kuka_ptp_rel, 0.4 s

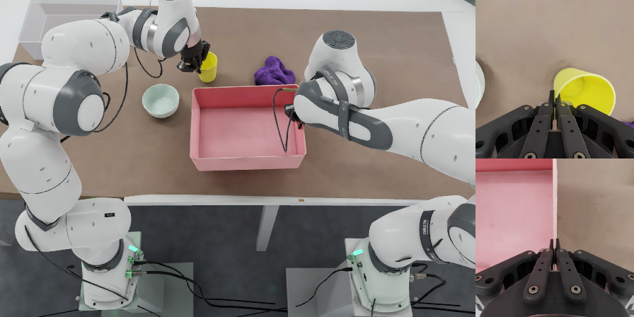R joints 17 -25 16 -146 13 123 25, 327 -155 141, 0 9 -100, 3 -100 -9, 3. L joints 5 15 -32 -115 5 135 -74, 574 160 76, 9 -11 -99, 73 -67 14, 4. Camera -276 30 1121, 45 0 -89, 1 -100 1

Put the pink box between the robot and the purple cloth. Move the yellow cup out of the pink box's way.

R: PTP_REL {A1 0.15, A2 2.50, A3 0.56, A4 -1.85, A5 0.32, A6 4.16, A7 -0.28}
R: GRIP(0.0)
L: PTP_REL {A1 -0.21, A2 0.49, A3 0.25, A4 -0.28, A5 0.23, A6 0.65, A7 -0.13}
L: GRIP(0.0)
